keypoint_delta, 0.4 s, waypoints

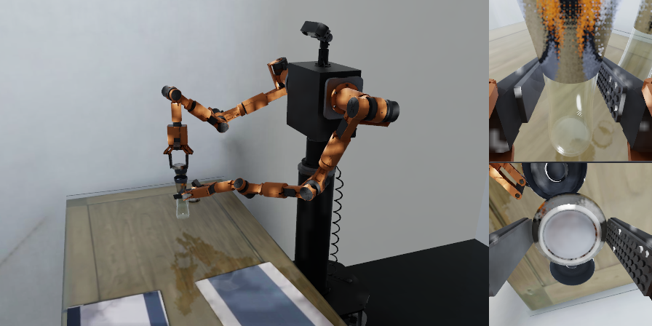R -292 732 1960, 0 100 0, -100 0 2, 63. L -289 848 1914, -83 34 44, 47 0 88, 42. Camera 956, 0 34 94, 100 0 0

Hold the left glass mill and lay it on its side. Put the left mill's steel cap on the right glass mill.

R503502499456500516538499514 L500500501480500461520500535
